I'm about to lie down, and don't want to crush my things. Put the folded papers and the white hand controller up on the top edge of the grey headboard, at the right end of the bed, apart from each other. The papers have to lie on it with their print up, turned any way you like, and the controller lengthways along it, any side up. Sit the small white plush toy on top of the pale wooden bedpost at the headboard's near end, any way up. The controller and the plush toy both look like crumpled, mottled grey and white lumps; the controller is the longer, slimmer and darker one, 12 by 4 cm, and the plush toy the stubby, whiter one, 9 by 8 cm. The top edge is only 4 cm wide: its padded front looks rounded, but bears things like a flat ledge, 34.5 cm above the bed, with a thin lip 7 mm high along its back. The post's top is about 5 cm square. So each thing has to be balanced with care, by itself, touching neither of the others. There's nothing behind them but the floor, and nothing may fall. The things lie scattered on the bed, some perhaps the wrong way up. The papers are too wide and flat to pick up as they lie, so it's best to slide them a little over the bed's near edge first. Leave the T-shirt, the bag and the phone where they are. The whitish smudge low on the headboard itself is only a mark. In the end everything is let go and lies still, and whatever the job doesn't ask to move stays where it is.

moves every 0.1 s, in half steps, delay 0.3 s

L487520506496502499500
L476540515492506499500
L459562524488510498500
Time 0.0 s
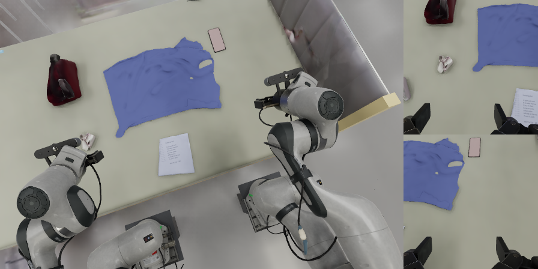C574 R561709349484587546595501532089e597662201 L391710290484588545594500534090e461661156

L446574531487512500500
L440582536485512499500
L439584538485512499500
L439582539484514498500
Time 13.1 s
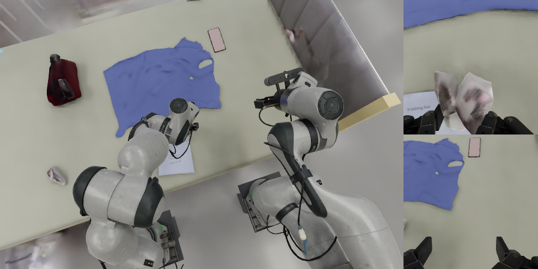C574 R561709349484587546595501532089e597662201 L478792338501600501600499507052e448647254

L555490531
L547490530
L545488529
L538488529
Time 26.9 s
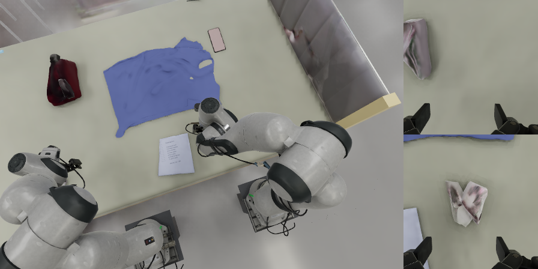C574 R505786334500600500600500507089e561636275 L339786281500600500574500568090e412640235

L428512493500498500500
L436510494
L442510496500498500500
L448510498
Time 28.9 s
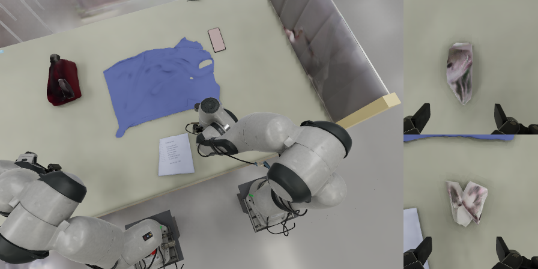C574 R505786334500600500600500507089e561636275 L316788276500600500570500571090e402647243

L503496499
L503496499
L503496499
L503496499
L503496499
L503496499
L503498499
L503498499
L503498497
L503500497
L503500497
L503500497
L503500499
L503500499
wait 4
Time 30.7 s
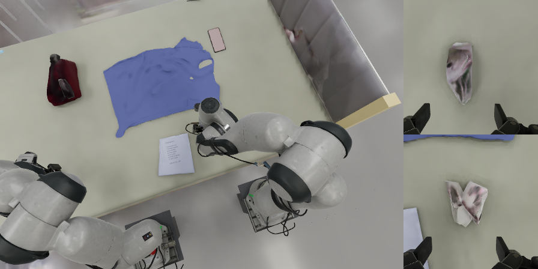C574 R505786335500600500600500507089e561636275 L317788276500600501570499572090e402647243

R500508517500504500500 L484506509
R498516535500508500500 L470512519
R497530548500510500500 L453518530
R493544553500512500500 L439526538
R492558540498510499500 L438540537
R490566526496508501500 L441552534
R489554513496506501500 L455548524
R489550507498506499500 L468550518
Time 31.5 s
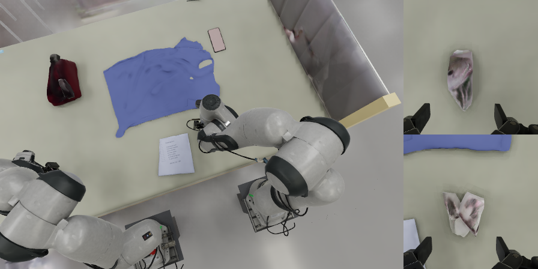C574 R506787340500600502600500505089e560637279 L313788278499600502570499571090e400648244

R492544505 L476548513
R492540504 L481544512
R493534502 L481536510
R491530501 L481534510
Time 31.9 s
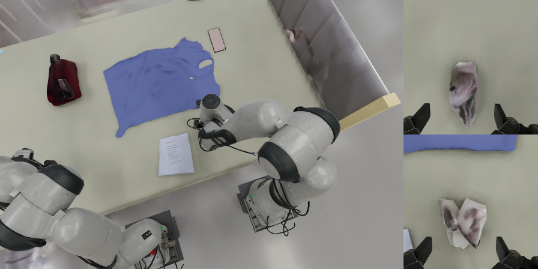C574 R505794342500600501600500504089e557640287 L309793281500600501570500571090e396653249

R491528501 L481532510
R491530501 L481534510
R491530501 L481536510
R493532502 L479536510
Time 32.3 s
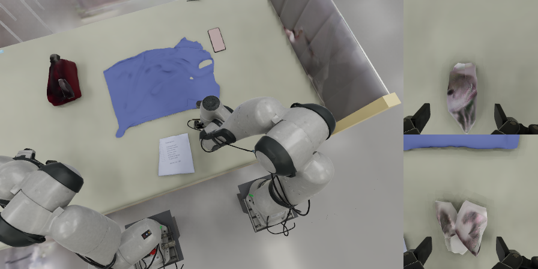C574 R505798343500600501600500504089e556642290 L309796281501600500570499571090e394655250

R493526502 L479532510
R493522502 L478526509
R494516500498504499460 L478522509501502504460
R494512500498504499460 L478520509501502504460
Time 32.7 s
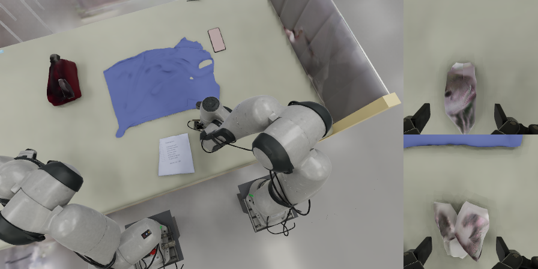C574 R505800343500600501600500503089e555643292 L309798281502600500570499571090e393656251

R494510500498504499460 L478520509501502504460
R494510500498504499460 L482518508501500504460
R494510500498504499460 L487514506499500502460
R496510499499504497460 L492508504499500502460
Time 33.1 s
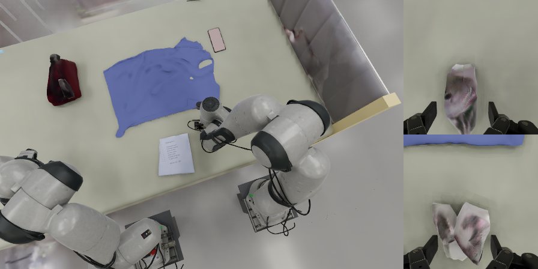C574 R505801343500600500600500503071e554643294 L308799281501600500570499571070e393657252

R497508497499502497460 L497502501500500500460
R499508496499500497460 L500502500500500500460
R501506496498500499460 L501502498500500500460
R501506496
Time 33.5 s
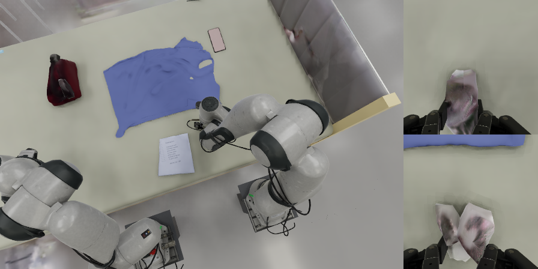C574 R504802343500600501600500502049e554644294 L306801282500600500571500571043e391659253

R501506496
R501504496
R501504496
R501504496
R501504496
R501504496
R501504496
R501504496
R501504496
R501504496
R501504496
R501504496
R501504496
R501504496
R501504496
R501504496
R501504496
R503504497
R501504496
R503478497 L503474499
R503450497 L503446499
R515408495498502499490 L519410505500502500490
R527366495498504499490 L538376507498504499490
R549352494501504498490 L563378508
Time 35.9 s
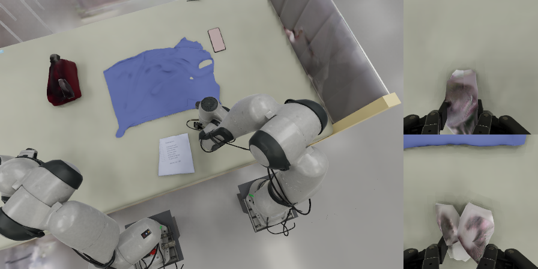C574 R504802343500600500600500501049e554644293 L306801282500600500571500571043e392658252

R567356492503504499490 L585396507497504497490
R574380484503504499490 L593424502
R585404476503504499490 L605450498496502494490
R593418472500504500490 L613464499496502494490
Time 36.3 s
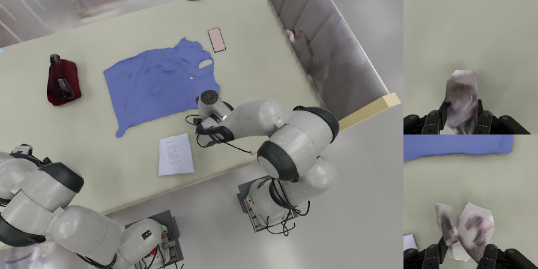C574 R505790345500600499600500497049e558639285 L306790286498600502573500569043e396654250

R599428472500506500490 L619472501495502496490
R605432474501506503490 L621476506
R605434474501506503490 L620478510496502501490
R606436473501506503490 L617478511497502501490
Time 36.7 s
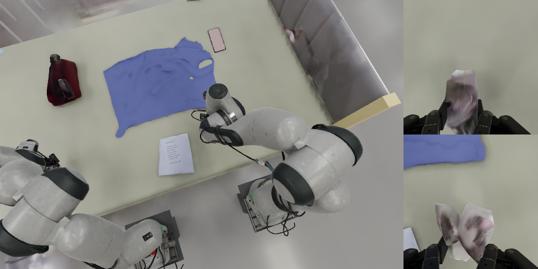C574 R514777344501600499600499494049e565635271 L317786289500600502575499566043e402648246

R604436472501506503490 L617478513499502502490
R600438471503506503490 L615480512499502502490
R598440470503506503490 L615480512501504503490
R598440470503506503490 L614480514
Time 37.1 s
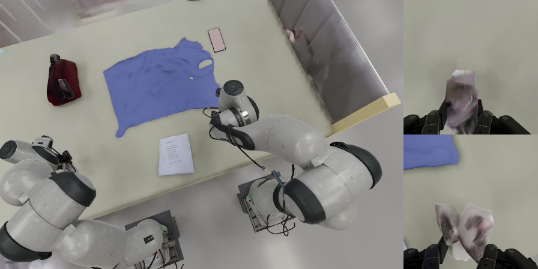C574 R527770344502600499599498489049e571633260 L332786293501600500577499564043e408644243

R598442470503506503490 L614480514501504503490
R599442472504506501490 L614480514
R601444473504504501490 L614482514502502501490
R601444473503504499490 L612482515502502501490
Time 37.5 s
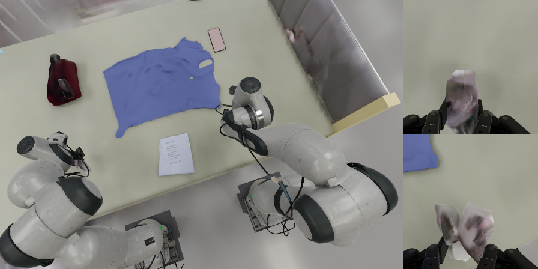C574 R540763343501600498599499484049e576634249 L346786297500600500579500562043e413642241

R601446473503504499490 L610482514501504503490
R599448474503504499490 L610482514
R599448474504504501490 L610484514499504502490
R597450474504504501490 L610484514
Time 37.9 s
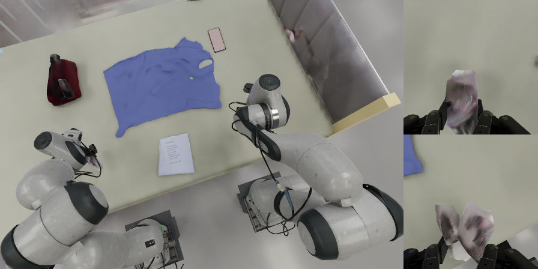C574 R553756342501600498598499479048e579636239 L361786302501600500580499560043e417640238

R597450474504504501490 L608484514501504503490
R594448475504502499490 L604484512
R592448474503502499490 L604484512501504503490
R590446475503502499490 L604486512
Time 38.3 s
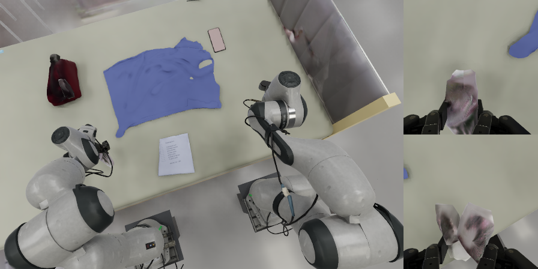C574 R567750341500600498596499474048e580638231 L375787306501600500582499557043e421638237

R591444478503504499490 L604486512501504503490
R590444480502504501490 L602486512
R590444480502504501490 L602486512501504503490
R590444482502504501490 L600486511
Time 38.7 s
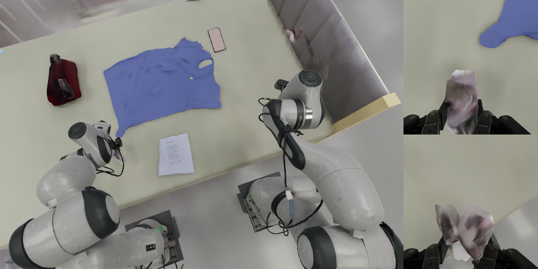C574 R580744339501600499595499470048e580641225 L389787310501600500584499555043e424638236

R588446481500504500490 L600486513501504503490
R588446481500502500490 L598486512
R586446480500502500490 L597488514501504503490
R588446481500502500490 L597488514
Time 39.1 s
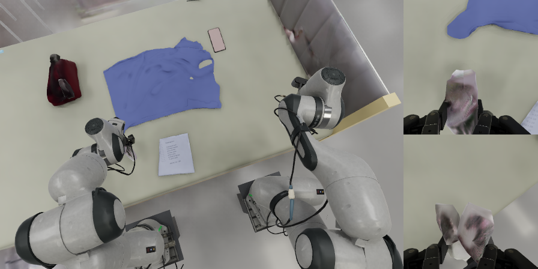C574 R593738338500600499593500465048e578642222 L404788315502600500586499552043e427638237

R588446481500502500490 L596490518501504504490
R587448483500504500490 L595490520
R587448483 L594492524501504504490
R587450483498502499490 L591494525
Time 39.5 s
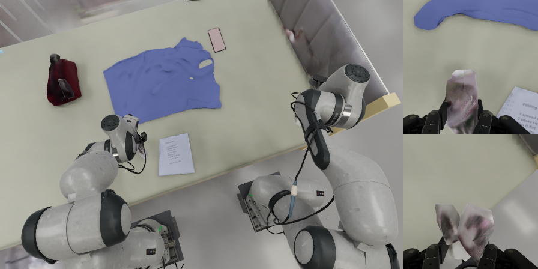C574 R606731337500600500592500460048e578642222 L418788318502600500587498549043e430638238

R588450485496502499490 L588498526501504504490
R588450485496504499490 L588498526
R588450487496504501490 L590498528501504504490
R588448487497502501490 L590498528500504506490
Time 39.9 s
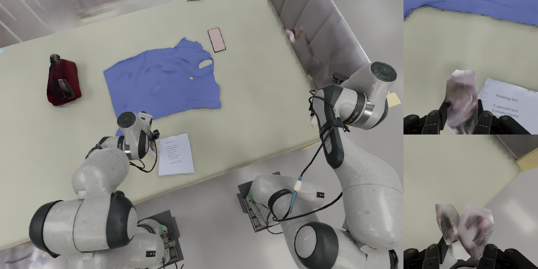C574 R619725335500600501590500456048e577642223 L433787322502600500589498546043e433638239

R586446487497502501490 L590498528500504506490
R586444487497502501490 L590498528498502506490
R584444486497502501490 L588498528498502506490
R584442486496502501490 L586498527498504506490
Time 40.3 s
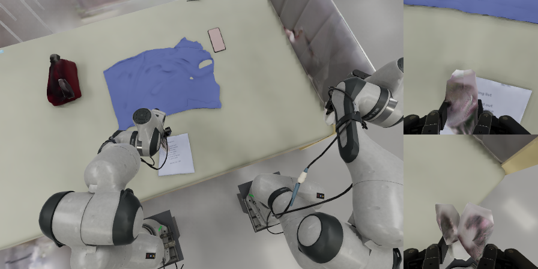C574 R631719334501600501588500452048e578640227 L447788326502600501590497543043e437640243

R584440486496502501490 L585498525495504507490
R583438488496502501490 L585498523495504507490
R581438487497502501490 L585496523495502507490
R581436489497502501490 L585496525495502507490
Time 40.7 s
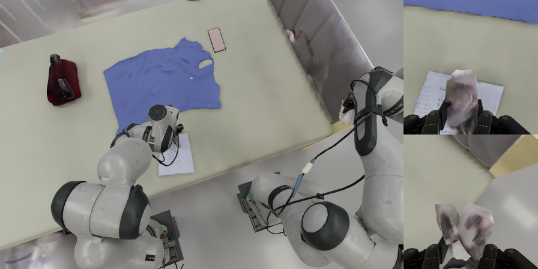C574 R644712333501600501585500448048e580638231 L461789331503600502591496540043e440642247

R577436488497502501490 L585496525497502508490
R576434489499502502490 L585496525497504509490
R569436491499502504490 L585496525497504509490
R562438493499502504490 L582496526497504509490
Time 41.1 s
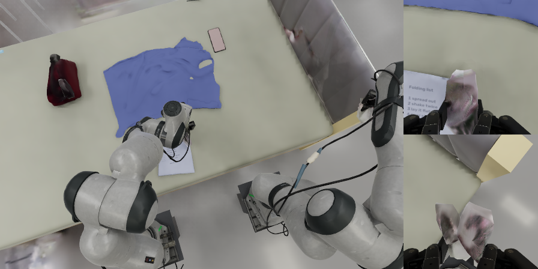C574 R657704332502600500583499444048e582636237 L475790335504600502592496538043e444645251

R539454497 L555494518497502509490
R516468502502496507490 L547494517497500509490
R501480503502494507490 L538494514497500509490
R493486502504494508490 L536492513497500509490
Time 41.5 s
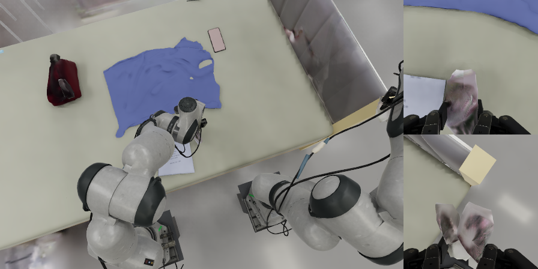C574 R668696330504600499580496440048e584635244 L490790339504600502594496535043e449648256

R490488498504494508490 L528490510498500510490
R488488498504494508490 L524490509498500510490
R491490497504496506490 L519490505498500510490
R494492498 L516490504498498510490
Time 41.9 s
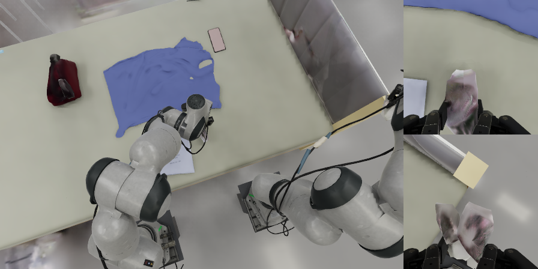C574 R670695331503600498580496440048e585635247 L497791341505600501594495533043e452651259

R496496499 L512490502498498510490
R496500501 L510488502498498510490
R496500501 L510488502498500512490
R496500501 L510488502498500512490
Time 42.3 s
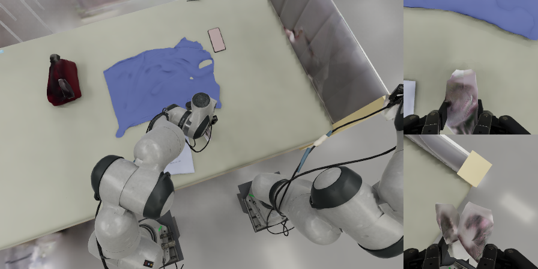C574 R670693331500600500581499441048e585635247 L502791343505600501595495532043e453653260

L506488500498498510490
L501488498498498510490
L493488495498498510490
L489488494498498510490
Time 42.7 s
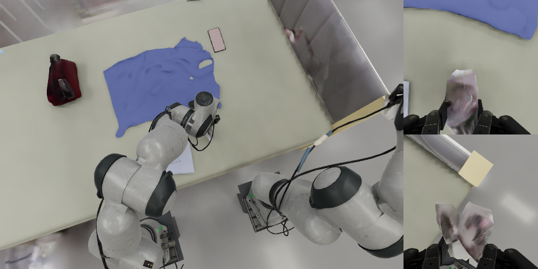C574 R669693331500600500581500442048e584635247 L504792344505600501595495532043e454654261

L489486494500498511490
L489486494500498511490
L491486495499498508490
L493486495500498506490
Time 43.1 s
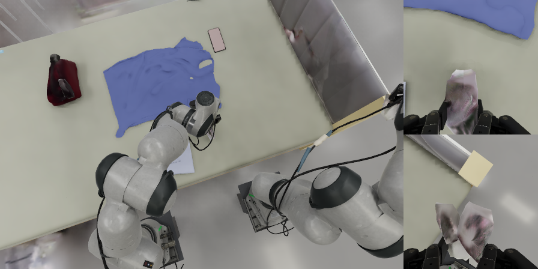C574 R669693331500600500581499441048e584635247 L505792344504600500595496531043e455655262

L491488497
L490492498
L492494497
L495498496
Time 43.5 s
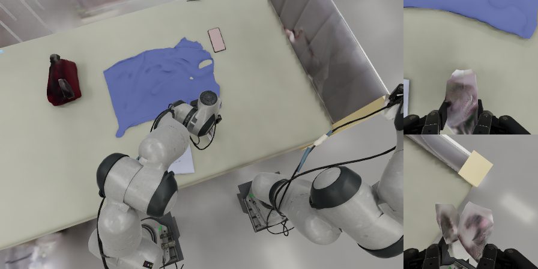C574 R669693331500600500581499441048e584635247 L505791344501600500595499532043e455655261

L498500495
L498502495
L498502493
L499502496
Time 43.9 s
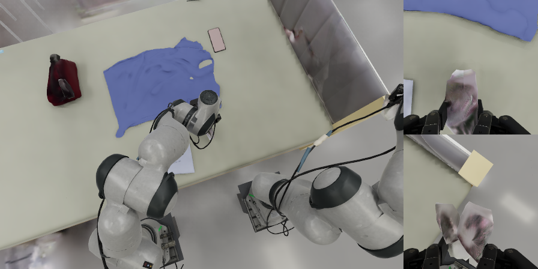C574 R669693331500600499581499441048e584635247 L504790344500600500595500533043e455654261

hold
hold
hold
hold
hold
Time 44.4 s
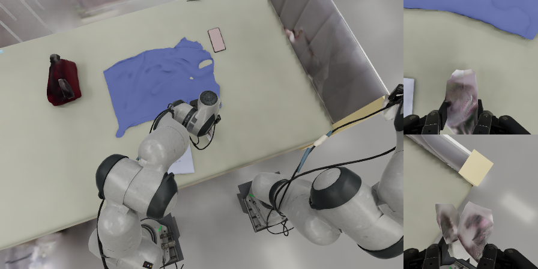C574 R669693331500600500581500441048e584635247 L504790343500600500595500533043e455654261

hold
R517506517 L501516503
R531512531 L501532503
R550518550 L503546503
R563522566 L504558506
R574522576 L505556510
R581520581 L505552510
R584522580 L506544513
R581522576496496499490 L507536515
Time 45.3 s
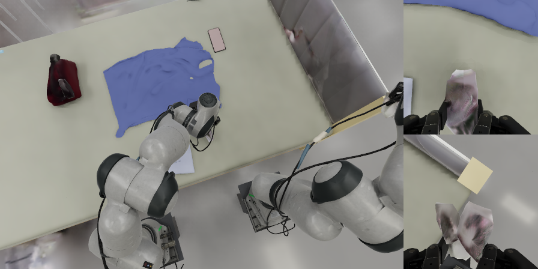C574 R672696335500600501580500440048e586634252 L503794342500600499595500532043e456655261

R567516561496494499490 L507528515
R553522547497494497490 L507522515
R543524535 L507516515
R533526525 L507514515
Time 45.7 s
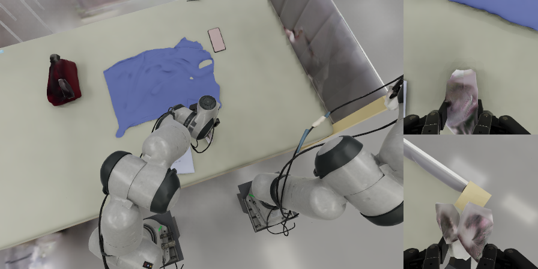C574 R680700344499600500580501440048e589635265 L503799342500600499595500532043e457657264

R527518518 L507514515
R522516515 L507514515
R519516513 L507514515
R517520512 L506510513
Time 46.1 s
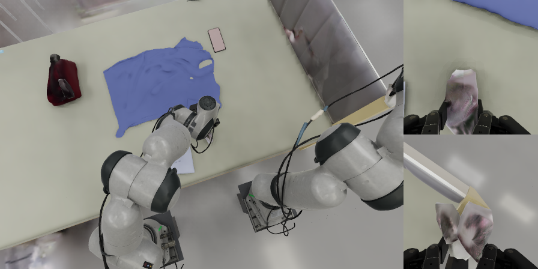C574 R684704347500600498580498440047e591636273 L503799342500600499595500532043e457658264

R516520510 L505506510
R516522510 L504502506
R516524510
R514522509
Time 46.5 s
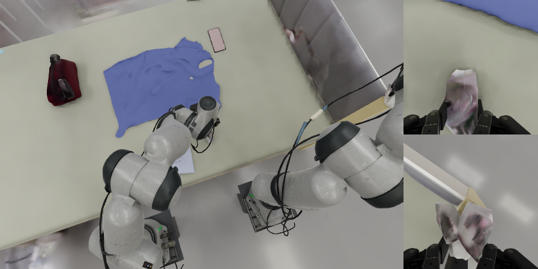C574 R685706348501600498580498440047e591636274 L504801343500600500595500532043e457659265

R514516509
R514510509 L497498497
R514506509 L497498497
R514506509 L497498497
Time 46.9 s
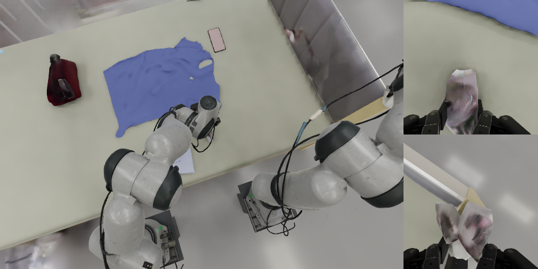C574 R685708348501600498580498440047e591636274 L504801344500600500595500532043e458659266

R514506509 L497498497
R512506507 L497498497
R511506506 L497498497
R509504503 L497498497
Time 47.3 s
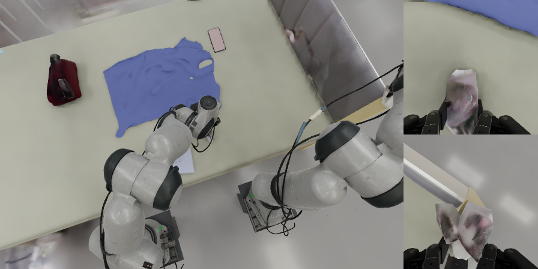C574 R685709348501600499581499441047e591636274 L504801344500600501595500532043e458659266

R508502503 L498498495
R506502502 L499498496
R504500501 L499498496
L499498496
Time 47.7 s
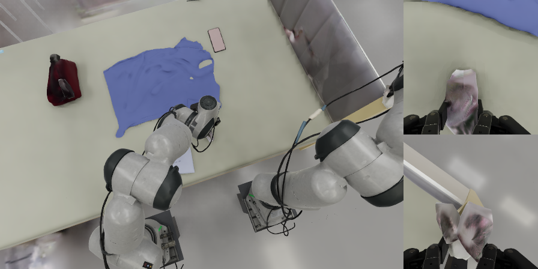C574 R686709349500600500581499442047e592636275 L504801344500600501595500533043e458659266

L499498496
L499498496
L499498496
L499498497
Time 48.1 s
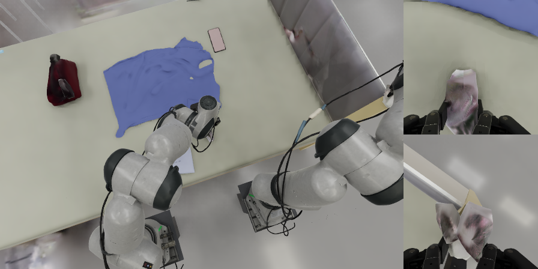C574 R687709349501600499581499442047e592636276 L504801344500600501595500533043e458659266

L499498497
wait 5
R498500499499500502540 L499498497500500500540
R498500499499500502540 L499500497500500500540
R498500499499500502540 L501500498500500500540
R497498501500500500534 L500502500500500500538
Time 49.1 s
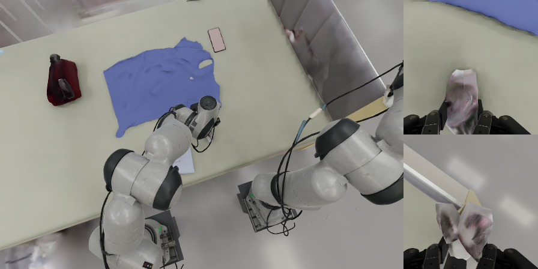C574 R687709349501600499581499442047e592637276 L504801344500600500595500532043e458659265

R495496502502500501525 L501504498499500502528
R495494502502500501515 L501504498499500502518
R495494502502500501506 L500504500499500502508
R496494501 L499504502
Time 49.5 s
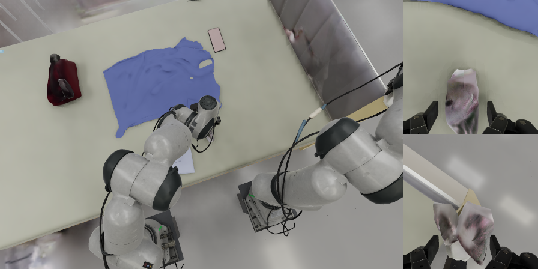C574 R687710349501600499581499441079e592637276 L504800344500600501595500532077e458659265

R496494501 L499504502
R496496499 L499504504
R496496499 L499504504
R494498498 L499504504
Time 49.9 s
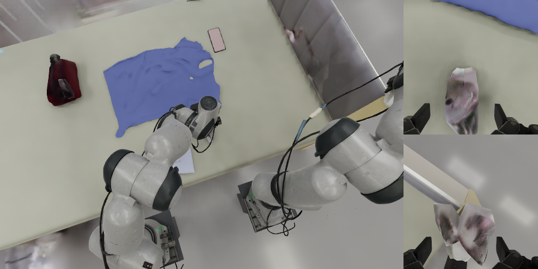C574 R687710349501600499581499441090e592637276 L504801343500600500595500532090e458659265

R496498499 L501504504
R496498499 L501504503
L501502503
L503502503
L503502503
L503502503
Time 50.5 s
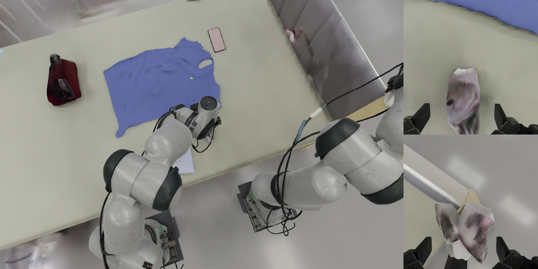C574 R687709349501600499581499441090e592637276 L504801343499600500595500532090e458659265

R498476499 L502474505
R498450499 L502446505
R500414500 L501410503
R504390501 L500378500
R496382501 L491358490
R487386500499498497500 L481352482
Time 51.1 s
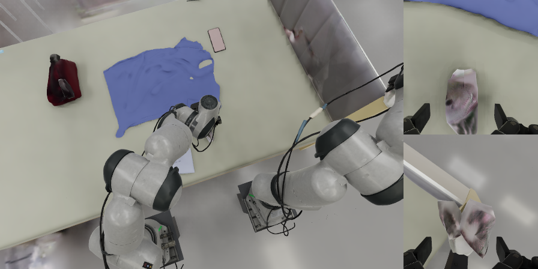C574 R686706349500600499581500442090e592636275 L504799344499600500595501532090e457658264

R463420495498494499500 L460378469
R441454493498492499500 L441406457498500495500
R424484487496490499500 L422442446496502494500
R414502479497490497500 L409464439496502492500
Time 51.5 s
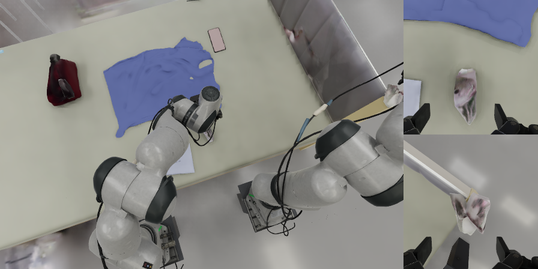C574 R684690348500600500582501442090e592636274 L503781346497600502594502533090e454651257

R405512474497490497500 L406472438496504492500
R401518473499490497500 L406472438496504492500
R400518472501490496500 L409470441499504491500
R401520473501490496500 L412468443501504492500
